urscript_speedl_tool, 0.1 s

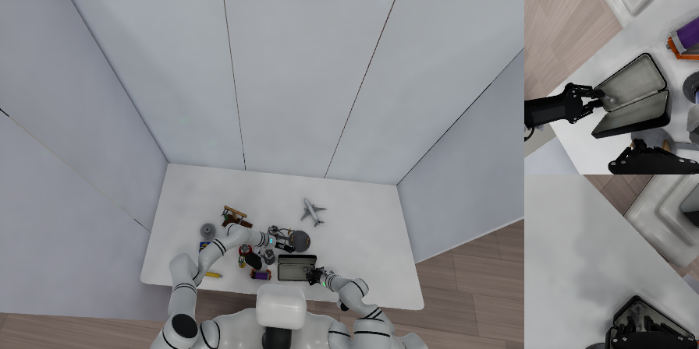R 193 1311 200, -28 91 30, -79 -4 -61, 22. L 117 1265 294, 67 74 -1, -63 58 51, 0. Camera 1349, -1 89 46, 100 1 0

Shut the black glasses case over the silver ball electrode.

speedl(in_tool([-0.001, 0.010, 0.025, 0.00, 0.00, 0.00]), a=5) # right
rq_move(165) # right
speedl(in_tool([0.000, 0.000, 0.000, 0.00, 0.00, 0.00]), a=5) # left
rq_move(255) # left
